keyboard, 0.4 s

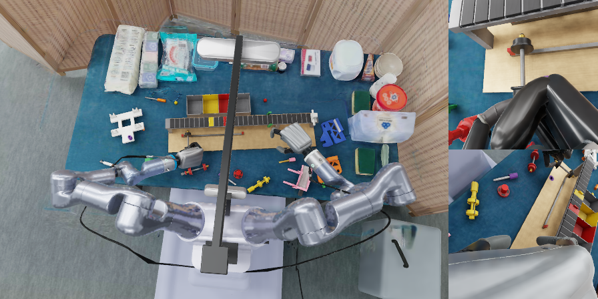R 193 1140 372, -61 79 -1, -48 -36 80, 37, tips -13 96 122, -23 133 135, -28 81 85, -45 82 78, -63 85 73. L -148 1260 371, -24 84 49, 97 25 4, 8, tips -7 96 111, 14 111 143, 16 84 79, 34 89 74, 51 87 66. Camera 1304, 0 96 29, 100 0 0

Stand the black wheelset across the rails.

R> z7 L> a2 f3 w40 x8
